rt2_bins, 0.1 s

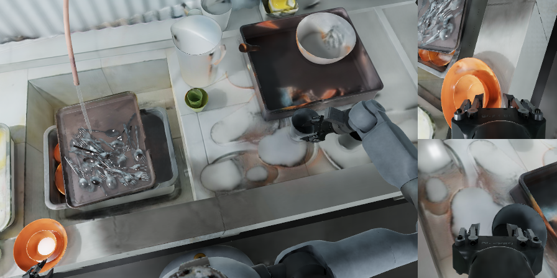R 443 -515 148, 32 30 -90, 86 -50 14, 53. L 228 490 119, 56 -7 -83, -82 -21 -53, 39. Camera 75 -30 1253, 37 -10 -92, -27 -96 0

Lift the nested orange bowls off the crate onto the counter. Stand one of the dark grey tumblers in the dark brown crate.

0 129 128 121 128 127 128 136 130 128 122 128 128 128 172
